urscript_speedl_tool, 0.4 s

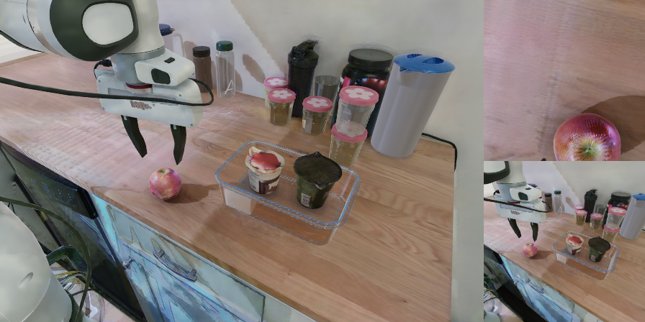R -170 343 475, 0 100 -1, 94 0 -33, 78. Camera 463, 0 61 79, 100 0 0

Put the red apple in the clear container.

speedl(in_tool([0.002, -0.011, 0.059, 0.00, 0.00, 0.00]), a=5)
rq_move(0)
